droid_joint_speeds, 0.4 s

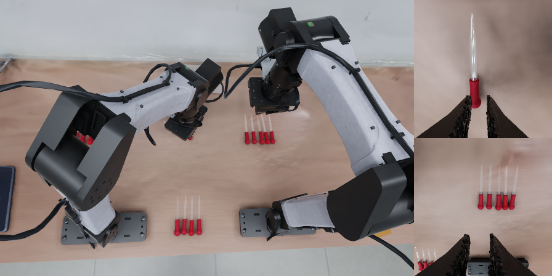R joints 12 88 79 -81 0 11, 255 -163 163, -1 0 -100, 1 -100 0, 22. L joints -39 105 68 -52 0 -94, 253 17 35, 0 -1 -100, 82 -57 1, 18. Camera -5 29 717, 32 -9 -94, -4 -100 9

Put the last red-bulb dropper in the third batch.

[0.00, 0.00, 0.00, 0.00, 0.00, 0.00, 0.76, 0.00, -0.01, -0.01, 0.01, -0.01, -0.01, 0.81]
